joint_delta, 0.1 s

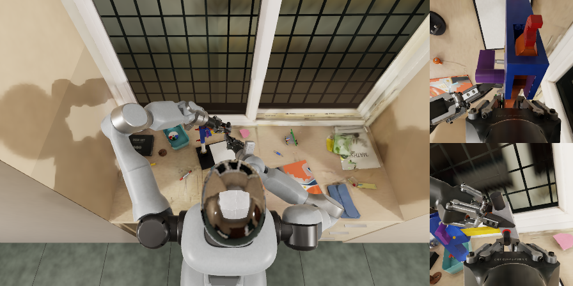R joints -43 54 -23 120 77 -17 52, 525 -20 218, 82 33 -46, 18 -92 -34, 13. L joints 130 67 -58 -86 79 5 -30, 558 -25 236, 15 -69 -71, 98 21 0, 25. Camera -151 26 1309, 50 2 -86, 0 -100 -2

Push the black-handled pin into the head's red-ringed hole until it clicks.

R513503516502543464514487 L500500500500500500500475
